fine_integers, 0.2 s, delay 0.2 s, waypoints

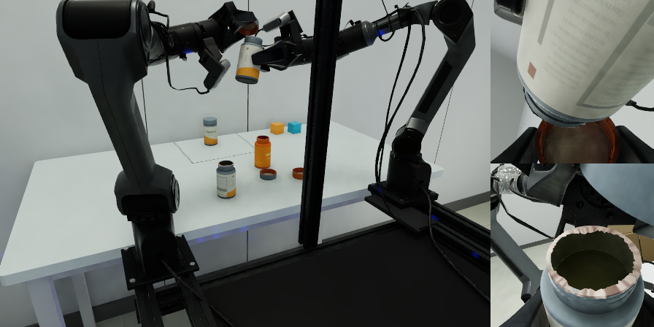R 155 38 354, -7 99 -10, 96 4 -26, 50. L 196 34 423, 17 -97 17, 80 4 -59, 50. Camera -546 377 446, 83 -39 -40, -42 -91 0
15536,3791,35407,-13575,-11104,-9237,5021,19633,3403,42295,5970,15214,-16486,4972

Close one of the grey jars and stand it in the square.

15536,3791,35607,-13486,-11006,-9256,4333,18487,2831,42495,6593,14659,-15878,4362
